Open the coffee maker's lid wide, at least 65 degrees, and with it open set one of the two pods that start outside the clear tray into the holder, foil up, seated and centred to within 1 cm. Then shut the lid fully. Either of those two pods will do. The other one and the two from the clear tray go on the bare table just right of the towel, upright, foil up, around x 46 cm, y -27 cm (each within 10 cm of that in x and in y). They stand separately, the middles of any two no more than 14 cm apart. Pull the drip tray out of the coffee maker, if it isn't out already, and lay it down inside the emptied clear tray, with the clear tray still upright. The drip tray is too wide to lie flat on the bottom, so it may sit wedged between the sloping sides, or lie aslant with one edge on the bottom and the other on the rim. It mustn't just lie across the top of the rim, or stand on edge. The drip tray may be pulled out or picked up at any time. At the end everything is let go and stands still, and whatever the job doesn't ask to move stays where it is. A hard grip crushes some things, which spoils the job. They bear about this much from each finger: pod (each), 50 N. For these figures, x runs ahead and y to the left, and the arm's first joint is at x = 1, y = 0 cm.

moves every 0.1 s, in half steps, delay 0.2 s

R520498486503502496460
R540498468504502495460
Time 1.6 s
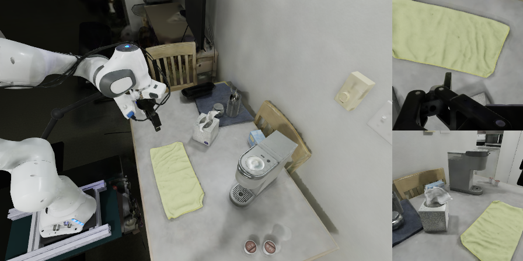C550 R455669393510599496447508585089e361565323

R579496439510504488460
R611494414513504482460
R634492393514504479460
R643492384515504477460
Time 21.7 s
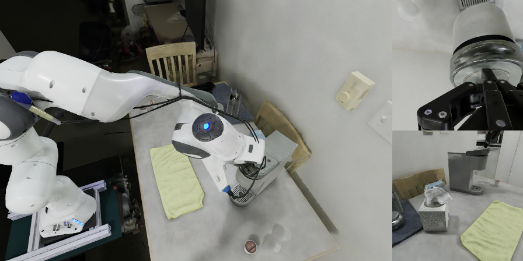C550 R549662339550584522460500592000e407571329

R507518496
R496494488497504504500
R485474479496508506500
R459472458494516510540
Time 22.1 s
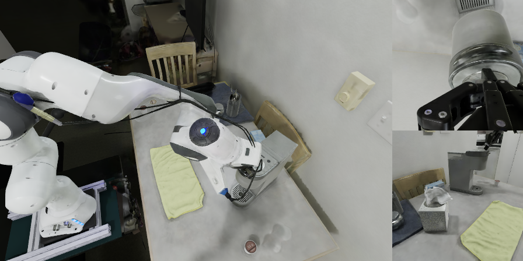C550 R549664339550583523460500591000e406571329

R435472443494520514540
R416502428494524519540
R406532418496526522540
R438574410495530525540
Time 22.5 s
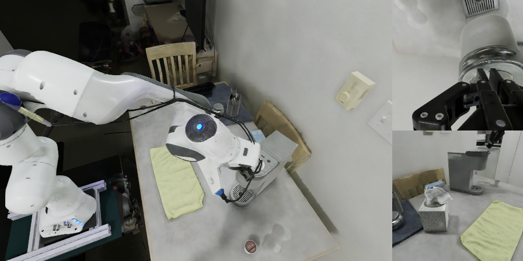C550 R544661332549585516467501594022e403570327

R472606406495532525540
R511630402494532528534
R540646399494534528524
R561654395493534526514
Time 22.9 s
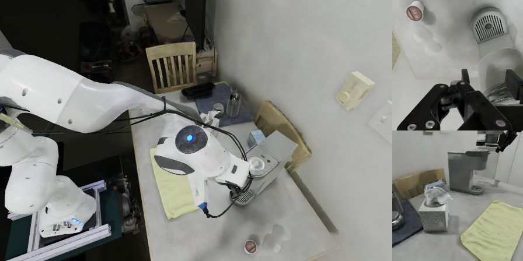C550 R535672320542590510480499598061e403570326

R575656397493536526505
R582656397498536526500
R583656399498536526500
R581646405499534525500
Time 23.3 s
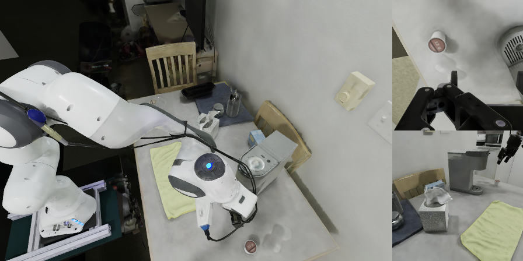C550 R540694305532595501496500600076e419578327

R580636410500532522500
R569608429500526518500
R559582448500520513500
R545548470500512509500
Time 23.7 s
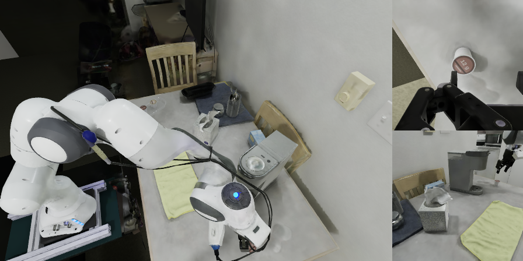C550 R547714291522598498510500599076e435592326

R534524487501508506500
R525508496503506505500
R518502500502506504500
R515502499502506504500
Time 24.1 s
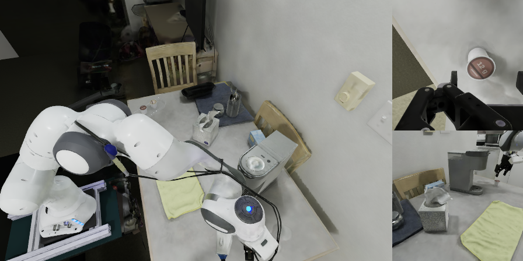C550 R551719288519598497514501599076e441599324

R511504499500504504500
R510506497
R506506495
R504506494
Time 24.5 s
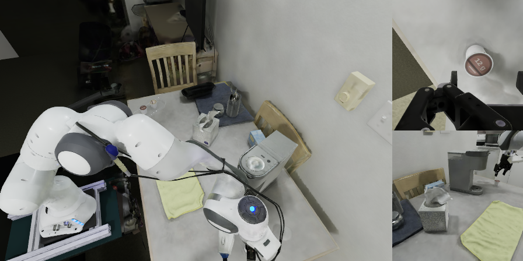C550 R552719288518598498515499599076e442600324

R500502496
hold
hold
R496496502
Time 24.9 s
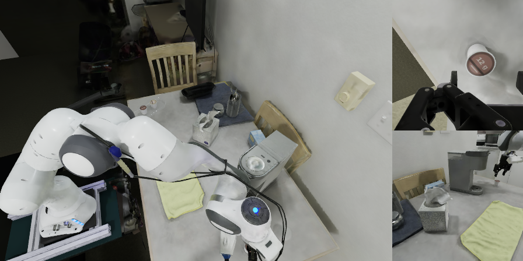C550 R553720288518598497516500599076e443602324

R496498502
R496498502
R496498502
R496498500
R496498500
R496498500
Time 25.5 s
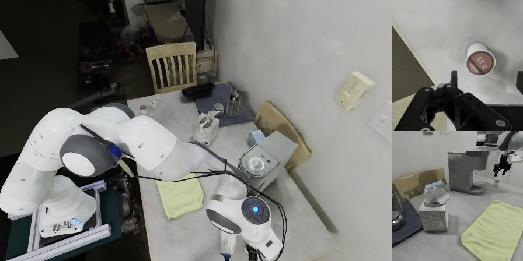C550 R553720288518598497516500599076e443602325

R496498500
R500522500
R504544500
R509566500
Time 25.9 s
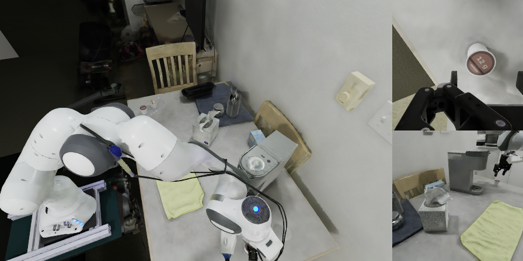C550 R553720288517598497516501599076e443602325

R515582499
R524576499
R532566497501502493500
R533544494503502492500
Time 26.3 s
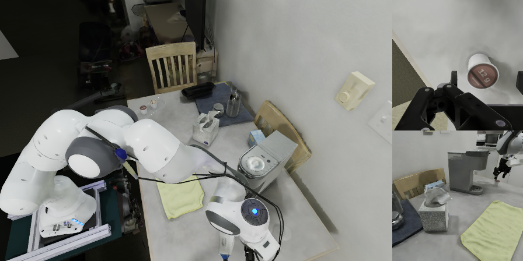C550 R551729288514599496515502599076e445606325

R531524495503502492500
R529512496503502492500
R528506497504502491500
R524506499504502491460
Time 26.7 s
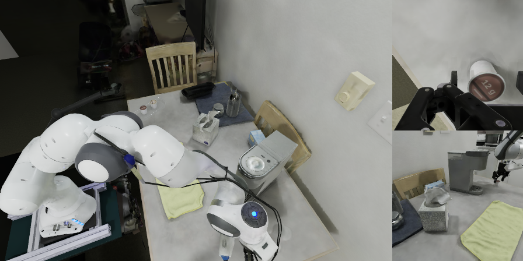C550 R552733288514599495515503599076e447609324

R521508498503502492460
R517508498504502494460
R513508500502500495460
R510506502503500496460
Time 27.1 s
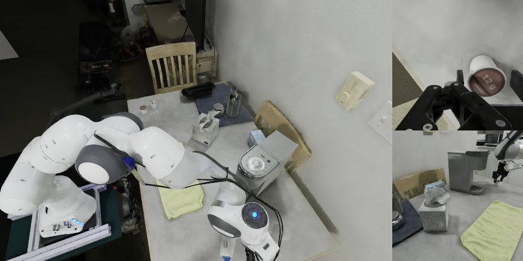C550 R554733287516599496516501599053e447610323

R504504503502498499460
R499504503500498500460
R497504504500498500460
R497504504
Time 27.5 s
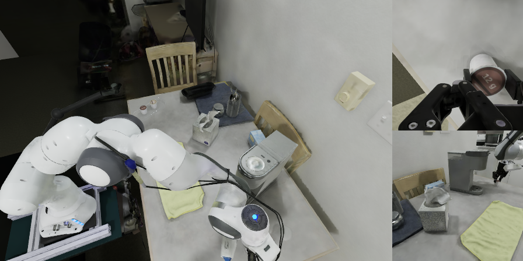C550 R555733287518598497517500599047e448611323

R496504502
R496504502
R496504502
R496504502
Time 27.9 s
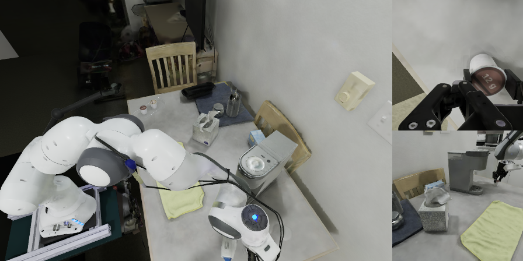C550 R555734287518598497516500599047e448611323

R496504502
R496504502
R490480503
R486454503
R455424509
R426394513
R376392521
R331402526
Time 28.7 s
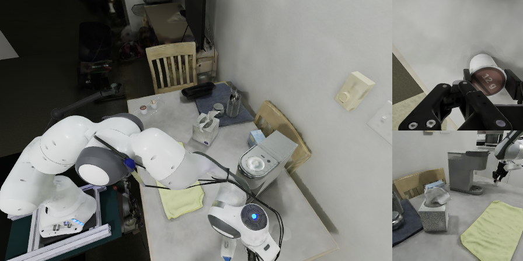C550 R554731288518598497516500599047e445606324

R308424528
R300444530
R332478527
R369506520
